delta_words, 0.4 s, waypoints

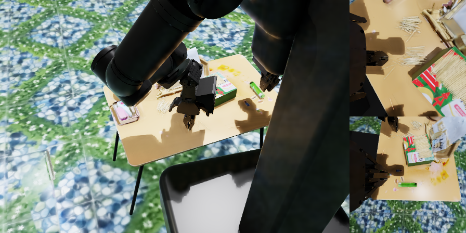R 316 740 875, -19 98 2, 91 17 37, 14. L 48 822 771, 0 100 0, 98 0 -18, 1. Camera 835, 0 71 70, 100 0 0

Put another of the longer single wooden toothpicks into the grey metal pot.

R right 0 close 1 L left 3 up 29 away 3 tipaway 0 close 1
